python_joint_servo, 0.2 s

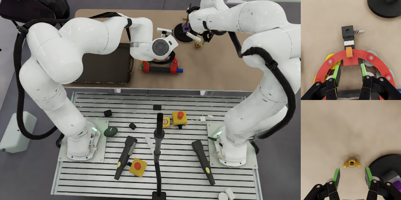R joints 15 9 3 -123 -1 132 -128, 536 -239 55, 0 0 -100, 52 86 0, 60. L joints -44 5 -5 -132 53 150 -88, 420 -11 71, 53 -2 -85, -4 -100 0, 48. Camera -313 9 1073, 41 2 -91, 4 -100 -1
right.servo_j([0.267, 0.156, 0.053, -2.141, -0.019, 2.311, -2.225])
right.gripper.move(0.060)
left.servo_j([-0.773, 0.089, -0.087, -2.301, 0.932, 2.610, -1.537])
left.gripper.move(0.048)

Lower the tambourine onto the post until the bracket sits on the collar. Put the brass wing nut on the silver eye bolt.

right.servo_j([0.266, 0.170, 0.054, -2.153, -0.021, 2.335, -2.223])
left.servo_j([-0.774, 0.113, -0.079, -2.297, 0.961, 2.625, -1.563])
